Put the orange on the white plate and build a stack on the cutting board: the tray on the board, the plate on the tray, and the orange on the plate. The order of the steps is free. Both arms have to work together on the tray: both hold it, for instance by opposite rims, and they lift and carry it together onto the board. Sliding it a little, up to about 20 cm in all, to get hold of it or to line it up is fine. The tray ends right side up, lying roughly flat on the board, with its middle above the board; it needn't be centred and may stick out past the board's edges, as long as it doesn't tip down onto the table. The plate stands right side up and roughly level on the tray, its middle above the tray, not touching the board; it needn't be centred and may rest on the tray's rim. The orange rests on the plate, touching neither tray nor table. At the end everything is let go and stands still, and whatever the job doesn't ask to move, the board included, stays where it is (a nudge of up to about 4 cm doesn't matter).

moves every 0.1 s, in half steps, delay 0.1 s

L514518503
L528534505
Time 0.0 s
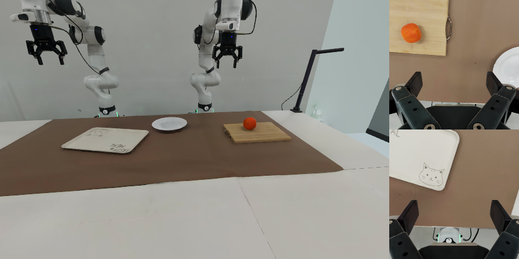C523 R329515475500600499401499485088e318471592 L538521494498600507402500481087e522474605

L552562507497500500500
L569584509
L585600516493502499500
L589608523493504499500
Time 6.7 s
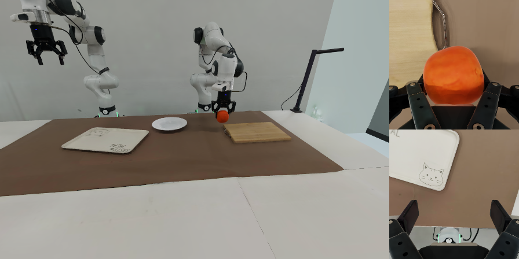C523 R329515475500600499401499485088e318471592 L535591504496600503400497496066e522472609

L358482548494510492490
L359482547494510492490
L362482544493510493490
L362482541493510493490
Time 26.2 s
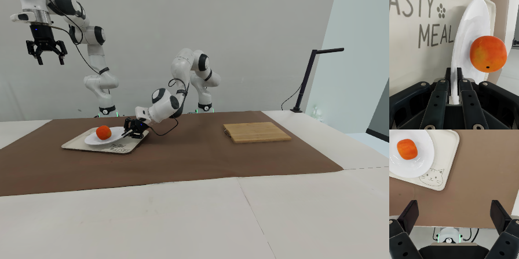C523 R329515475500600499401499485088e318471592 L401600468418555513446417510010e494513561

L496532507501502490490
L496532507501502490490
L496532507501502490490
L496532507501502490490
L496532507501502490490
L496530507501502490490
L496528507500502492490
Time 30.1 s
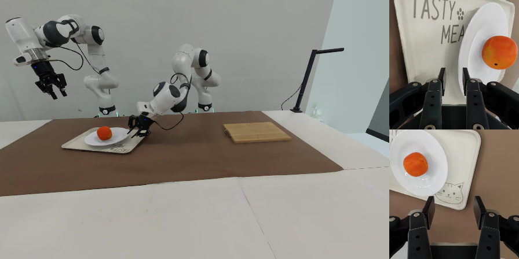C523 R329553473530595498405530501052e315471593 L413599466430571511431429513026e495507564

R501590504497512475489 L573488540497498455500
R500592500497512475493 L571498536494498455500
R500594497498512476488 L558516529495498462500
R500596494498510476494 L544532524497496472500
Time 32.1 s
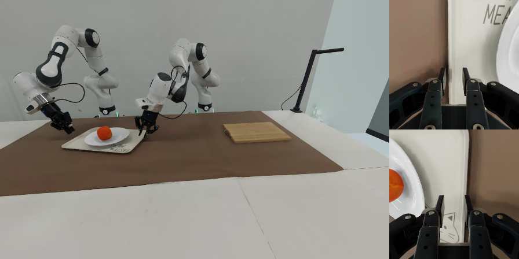C523 R329599473555583492418555514028e315477574 L425603471457590506411457514026e491500572

R503518497 L504494510
R503512497 L504494510
R504508496 L504494510
R504506496 L504494510
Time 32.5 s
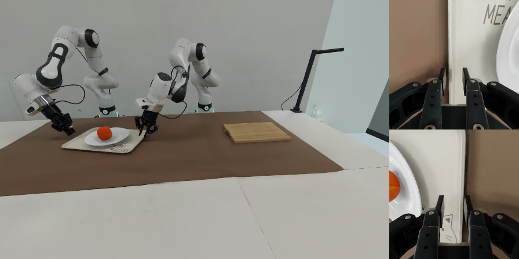C523 R329601473555583493418555514028e315477573 L425603471457590507411457514026e491500572

R504506496 L504494507
R503506497 L506494506
R503506497 L503496503
R501506499 L503498503
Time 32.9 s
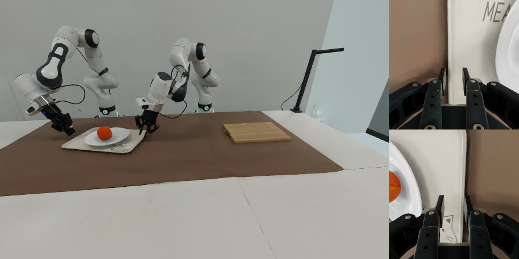C523 R329601473555583492418556514028e315477573 L426602472457590507411457514026e491499572

R501506499
R501506499
R500504500
hold
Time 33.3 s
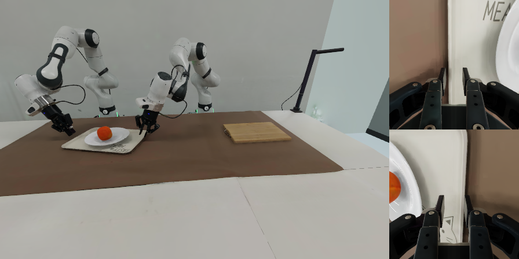C523 R329601473555583491418556513028e315477573 L426602472457590508411457514026e491499572

hold
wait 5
R503510500 L496508501
R506518500 L494516503
R506524500 L493520501
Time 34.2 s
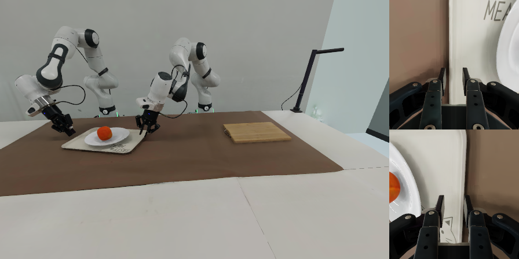C523 R330602473556583491418556513028e315477572 L426602473457590508411457514026e491499573

R504526501 L493522499
R503524500 L491522494
R504522499 L490526490
R504516499 L490524487
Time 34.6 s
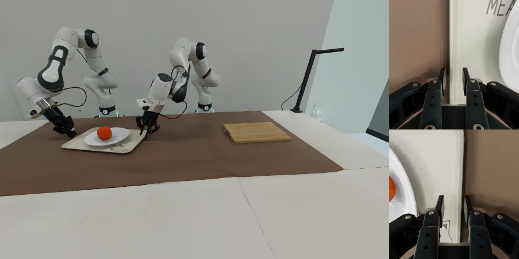C523 R330605473556583491418556513028e316478571 L426604474458590509411457514026e491499573

R504514499 L489524486
R503512497 L490524485
R501510499 L490524485
R501510499 L491524483494498500500
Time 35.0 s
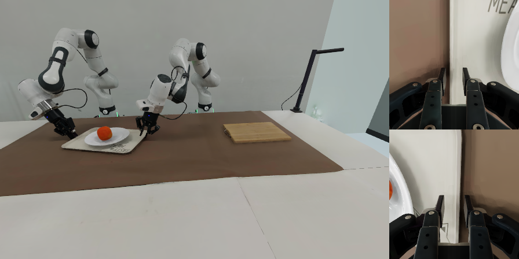C523 R331607473556583491418556513028e316479570 L425605475458590510411457514026e491499572

R501506499 L490520482493498501500
R501504499 L491518483
L491516483
L491514483
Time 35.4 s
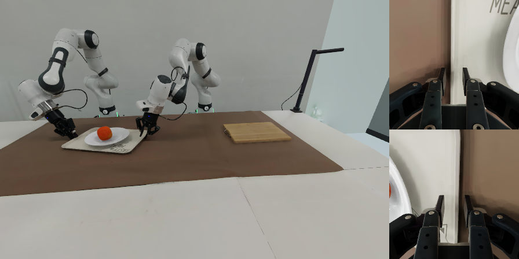C523 R331608473556583491418556513028e316479569 L425606475458590509411457514026e491499572

L491514483
L491514483
L491514483
L491514483
L491512486
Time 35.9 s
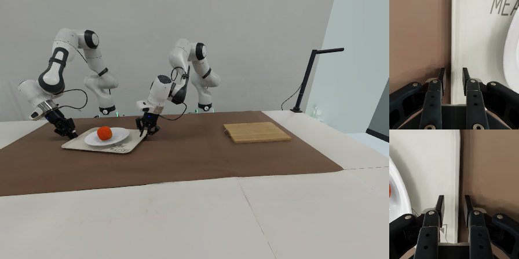C523 R331608473555583491418556513028e316479569 L425607474458590508411457513026e491499572

L493510490
L493504493
L493502493
L493502493
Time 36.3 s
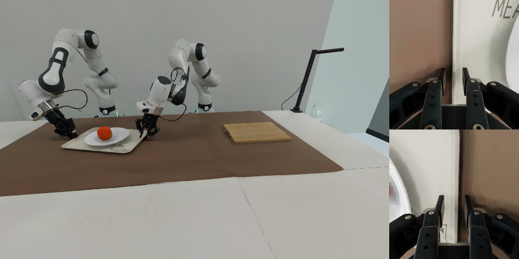C523 R331608473555583491418556513028e316479569 L425608474458591507410457513026e490500572

L493502493
L493502493
L493502493
L493502493
L494502494
L494502494
L496502496
L497502497
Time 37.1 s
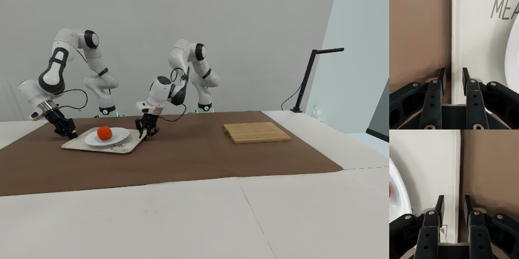C523 R331608473555583491418556513028e316479569 L425608473458590506411457514026e490500572

L497502497
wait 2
R500502500 L497504500
R501504499 L496506501
R504506499500500500491 L496506501501500501492
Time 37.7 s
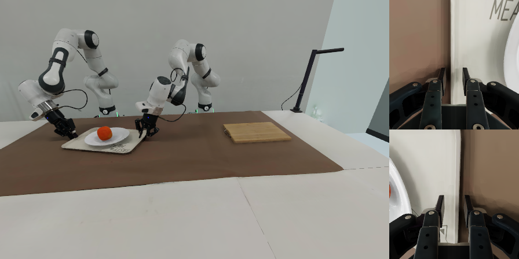C523 R331608473555583491418556513028e316479569 L424608473457590506411457514026e490500572

R504508499500500500491 L493508501501500501492
R506508500500500500487 L493508501503500500487
R506508500500500500495 L493506501501500501495
R503506500500500500490 L494506503501502499489
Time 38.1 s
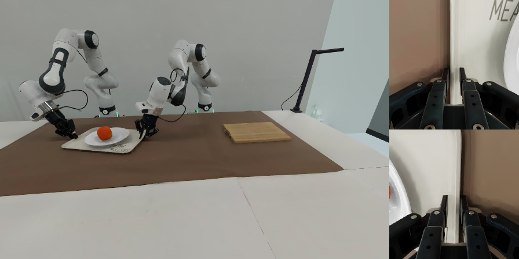C523 R332609472556583491418556513016e316479568 L424608473457590506411457514015e490501571

R504504501500498500494 L494506503501502499494
R504504501500498500488 L496506504501502499487
R509502503501498499491 L493504504501502499490
R509502503501498499492 L493504504501502499490
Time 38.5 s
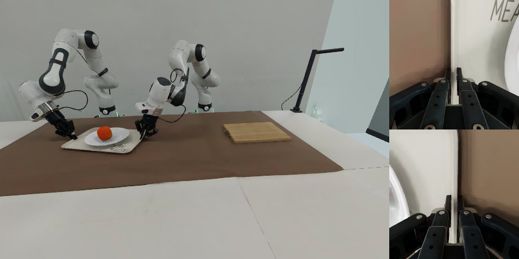C523 R331609472555583490418556514009e316479568 L424608472457590506411457514009e490501571

R509502503501498499492 L493504504501502499490
R506500503 L494502506
R504498504 L496500504
R503498503 L496500504
R504498504 L496500504
R504498504 L496500504
R504498504 L496500504
R504498504 L496500504
R504498504 L496500504
R504498504 L496500504
R504498504 L496500504
R503498503 L496500504
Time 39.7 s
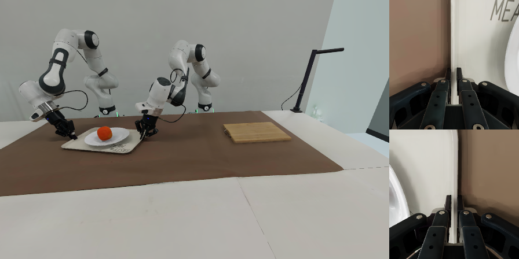C523 R331609472555583490418556514009e316479568 L424608472457590507411457514009e490501571

R503498503 L496500504
R503498503 L496500504
R503498503 L496500504
R503498503 L496500504
R504480501 L496480501
R504462499 L494462500
R521422501 L510422501
R537384505 L525384503
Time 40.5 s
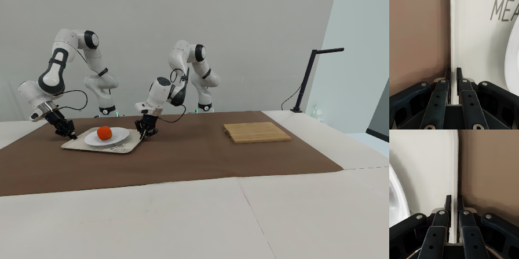C523 R331608472555583491418556513009e316479569 L424608472457590508411456515009e490501571

R565386513500504500492 L554386508
R591400522 L579400516500500500490
R605424530500506500492 L592424523
R611452538500506500492 L599452530501502501490
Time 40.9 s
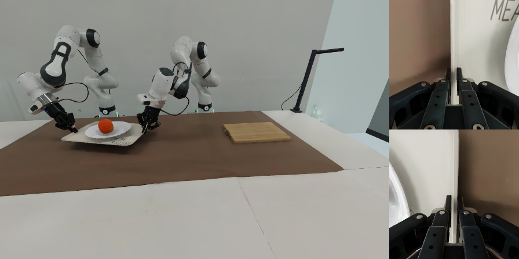C523 R338597471556582491419557513009e317477574 L431596470458590508411457516009e493498573

R611472541500508503492 L599468533
R609480540499508501492 L597474533499502501490
R609482537497510500492 L598474532497502500490
R608478536497510500492 L595470532
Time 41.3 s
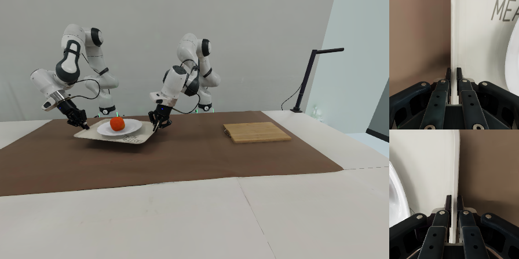C523 R353595474555583492418556514009e319475578 L445595471458590510412457517009e499494574

R606476534497510500492 L595466532497502500490
R606474534497510500492 L595464532
R608474533496512499492 L595464532499502501490
R606474534496512499492 L594466533
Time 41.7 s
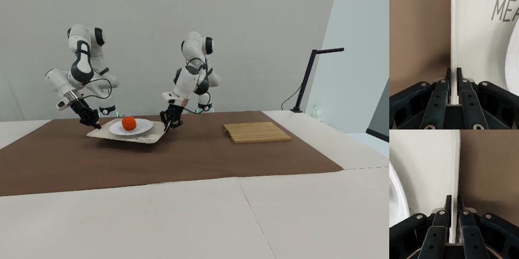C523 R368595477555583492418556515009e322475580 L460596472458590510412457519009e503491576

R605474533496512499492 L594466533499502501490
R604474531496510499492 L591466533
R602474530496510499492 L589466532
R602474530496510499492 L589466532499500501490
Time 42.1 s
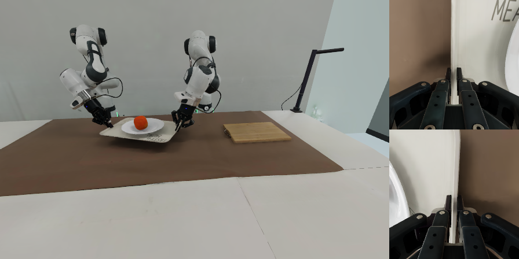C523 R383595481555583490419556517009e326475581 L475595473459590511412457521009e508489576

R602476527496510499492 L591468533499500501490
R604480526496510499492 L591468533499500501490
R603482523496510499492 L591470533499500501490
R603484517497510500492 L592470532
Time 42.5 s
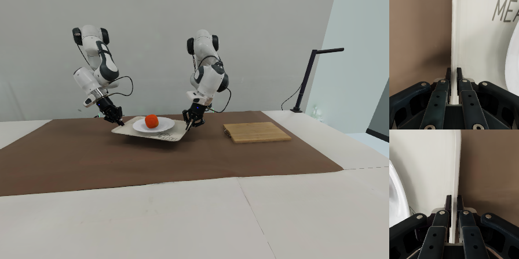C523 R397594485555583489419556519009e329475582 L489595474459590512413457523009e512488577

R603484515496510499492 L592470529499500501490
R605484510496510499492 L594470527
R605484507496510499492 L595470526
R605484505496510499492 L595468526497498500490
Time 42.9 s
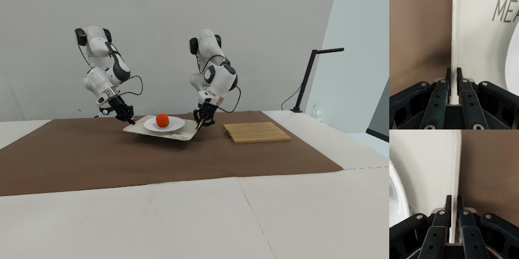C523 R411594489554583488419556521009e333476581 L503595476459590514413457525009e516488577

R605484505496510499492 L594468525497498500490
R603482503494510500492 L595468523499500501490
R602482502494510500492 L592468520
R603482500494512500492 L594468519
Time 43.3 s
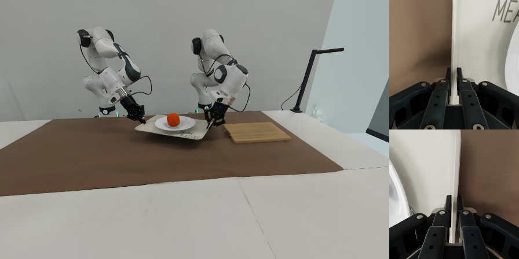C523 R426594493555583488420556522009e337478579 L518595478459590514414457526009e520488577

R603484500494512500492 L594470516499500501490
R603486498494512500492 L592472515
R603486498494512500492 L592476512499502501490
R603488495493512499492 L593476510
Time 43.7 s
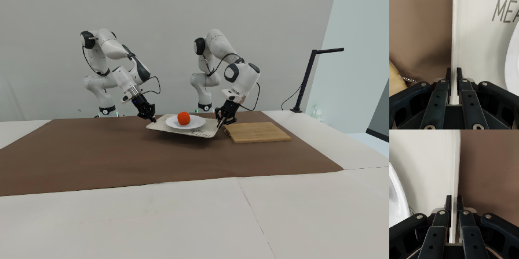C523 R441594496554583487420555524009e343480577 L532594480459590514414457528009e524489576

R603488495493512499492 L592476509
R603486495493510499492 L593476510500502500490
R603486495493510499492 L593476510
R605484493491510497492 L593474510
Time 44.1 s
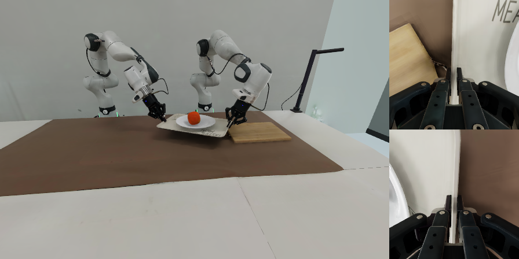C523 R455594499553584486420554526009e350484576 L546594481459590514415457530009e528491574

R606484495493512496492 L596474510501502501490
R607484493493512496492 L598474512
R607482493493512496492 L598476512501502501490
R607482493491510497492 L598476512
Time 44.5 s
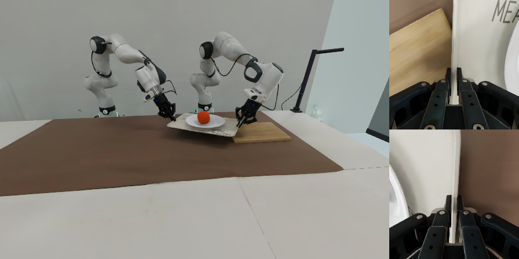C523 R469595502552584485420554528009e357488575 L559594482459590515415457531009e533494572

R607482493493510496492 L599476513500502500490
R607480493493510496492 L599474513
R609480492493510496492 L601474515
R610478493494510497492 L601474515501502501490
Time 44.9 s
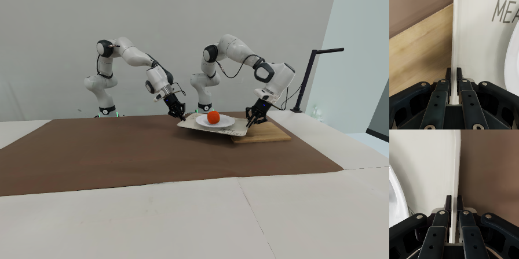C523 R483595505552584483421554529009e366494577 L573595483459590515416457533009e539499569

R610478493494510497492 L601474515
R610478493494510497492 L603474515503502500490
R610478493494510494492 L603474515
R612478492494510494492 L602474513501502499490
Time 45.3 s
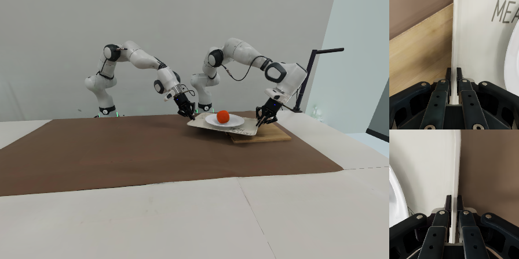C523 R498595507551584483421554530009e374501578 L587595484459590516417456534009e546506566

R612482492493510496492 L605478513
R613484490493510496492 L605482513
R610486490493510496492 L602484513501502499491
R585484485493508496492 L578482509
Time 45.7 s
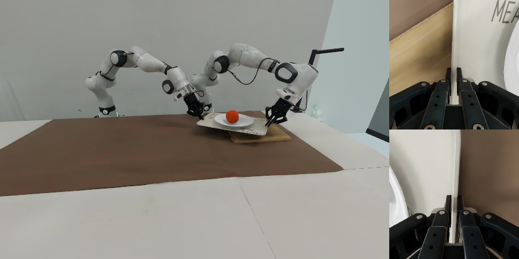C523 R512596510550585482422553532009e382511579 L601595485459590518418456536009e554515564

R566496481491508494492 L561494506
R551504477491508494492 L545502505
R542506477491506494492 L537506505
R534498477491506494492 L530498507
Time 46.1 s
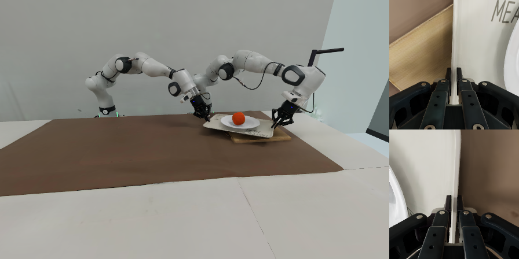C523 R520601511550585482422553533009e387522579 L609599486460590518418456536009e561525563

R529492478491506494492 L524494510
R525486480491506494492 L521490510
R521482479491506494492 L517486511
R518480479491506494492 L513484510
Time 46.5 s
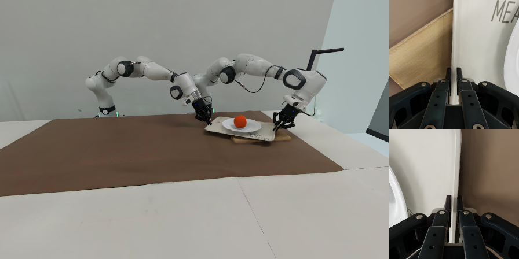C523 R522605512550585482422553533009e389527578 L611603485460590519418456536009e563529563

R515478479491506494492 L511484508
R515482479491506494492 L510486507
R515486479491506494492 L510490507
R515490479491506494492 L510492507
R515494479491506494492 L510496507
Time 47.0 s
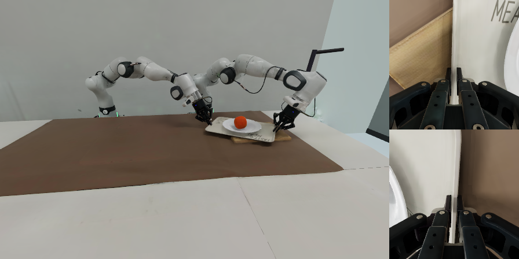C523 R523606511550585482422553533009e389528578 L612604486460590519418456536009e564530563

R515494479491506494492 L509494506
R514494480491506494492 L509492506
R514494480491506494492 L509492506
R514494480491506494492 L509492506
R514494480491506494492 L509492506
R514494480491506494492 L509492506
R514494480491506494492 L509492506
R514494480491506494492 L509492506
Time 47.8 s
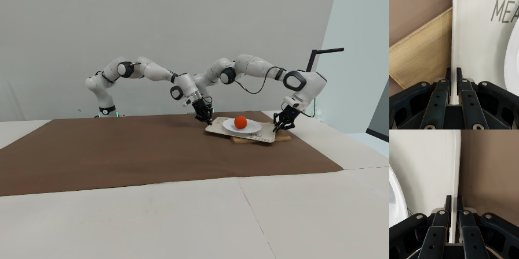C523 R523606511550585482422553533009e389528578 L612605486460590519418456536009e564530563

R514494480491506494492 L507492504
R514496480491506494492 L507492504
R513496481493504496492 L506490503
R510494484494504494492 L503492503
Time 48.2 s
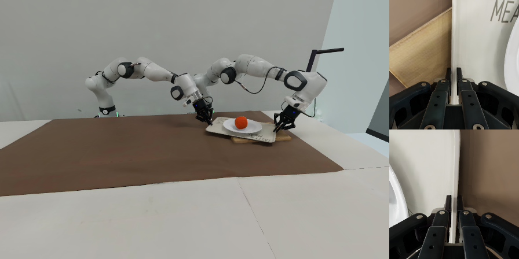C523 R523606511550584480422554533009e389529578 L613605486459590518418456536009e565530564

R508494486496504496492 L500494503
R506494486496504496492 L497496503
R506494486496504496492 L497496503
R504494487496502496492 L496496504
R504494487496502496492 L496496504
R504494487496502496492 L496496504
R504494487496502496492 L496496504
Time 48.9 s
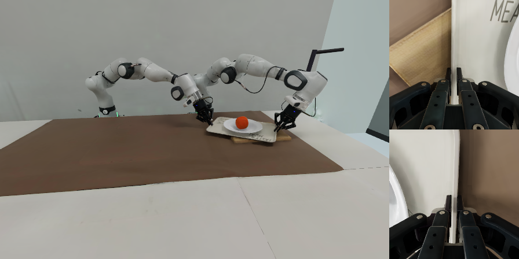C523 R524606510550584480423554533009e390530578 L613604486460590517418456536009e565530564

R504494487496502496492 L496496504
R504494487496502496492 L497496503
R504494487496502496492 L496496501
R504494487496502496492 L496496501
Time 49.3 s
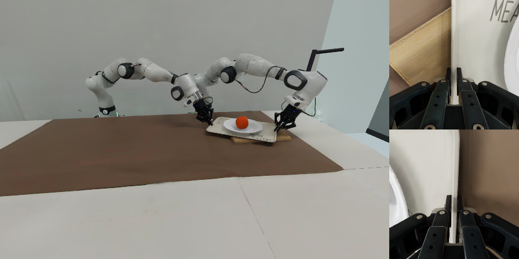C523 R524606510550584480423554533009e390530578 L614604486460590517417456536009e564529564

R504494490 L493498501
R504492490 L493500501
R503492491 L493500501
R503492491 L493500501
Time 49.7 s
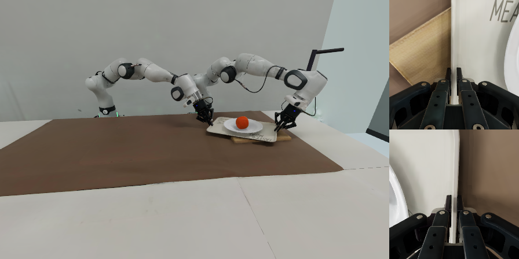C523 R524606510551584479423555533009e390530578 L614604487460590517417457536009e564529564

R503492491 L493500501
R503492491 L493500501
R503492491 L493500501
R503492491 L493500501
R503492491 L493500501
R503492491 L493500501
R500492492 L494498500
R500490492 L494498500
R499488493497502497514 L497496500501502501514
R496488493 L499494499
R494486494497502497510 L500494497501502501509
R491486497 L504492496
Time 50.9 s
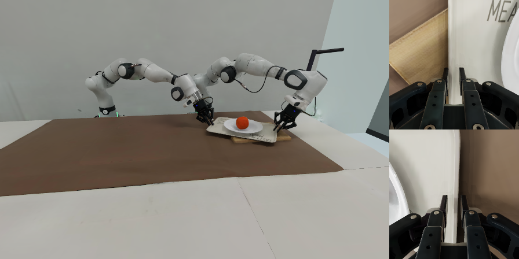C523 R525606509552583478424556532021e390530578 L613604487460590518418456536020e564529564

R476472507 L523478491499500499495e534568505
R463456515 L531464488
R449438520 L531450494497498494500
R438418529 L527450495497496492500
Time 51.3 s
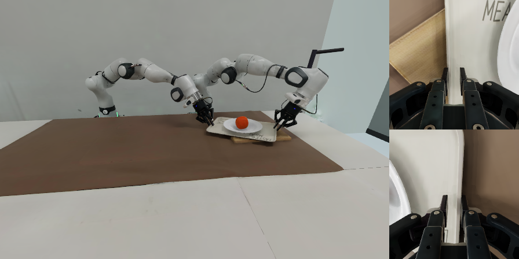C523 R524605509553582477425558532018e389529578 L614599487460590519419456538018e566531564

R441430529 L520466497496494490500
R437424533 L506466506493494485500e448386510
R432428535503498506500 L496466516491494480500e411324522
R428428536503498506515 L482466527488496475514e377272534
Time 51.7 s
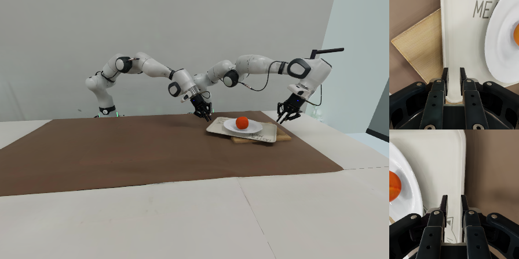C523 R521596510553581476426558533019e387519580 L617589487462591516417458536018e570535566

R424424538503498506515 L459468536491504469514e338224540
R421422540501498504529 L434470542493510465529e298184543
R418422540501498504516 L420472547491510460518e261154549
R421430540501498504529 L414476550490510459530e237140551
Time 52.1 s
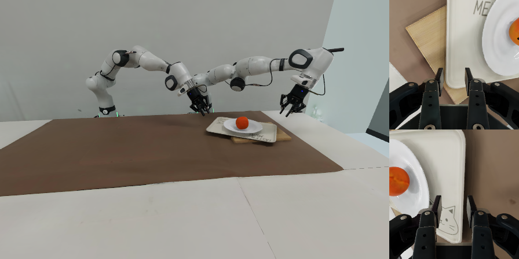C523 R515587512553581476426558533041e382509583 L621580489465593512414463534038e577537572

R424436540503498506516 L411476553484508459518e219130558
R437456533503498506514 L411480550483506463514e218132557
R447474529504498504500 L416474549481506462500e216128555
R456488524504498504500 L418458546477508461500e213122552
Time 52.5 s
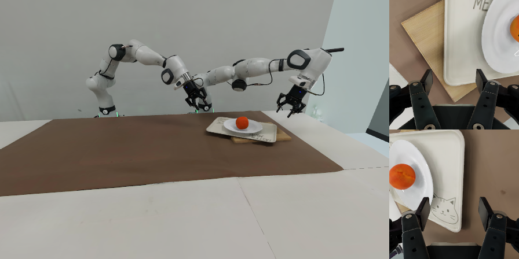C523 R510578515553581476426558533064e377501586 L620582491466593516413462533062e579537574

R462494522 L425440545477510458500e206112548
R468494522 L428432539473510456500e201112543
R469490520 L428432533471510458500e199114538
R472488520 L432436535471508461500e198116537
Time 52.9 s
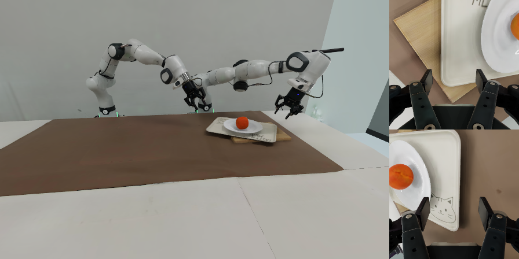C523 R509579515552582476425557533064e376500586 L618584492467592519414462533062e580538576

R472488520 L440440539470506462500e198116537
R470490519 L445444544470504465500e198116537
R472494517 L450448546470502465500e198118537
R473496516 L450452546470502465500e198120537
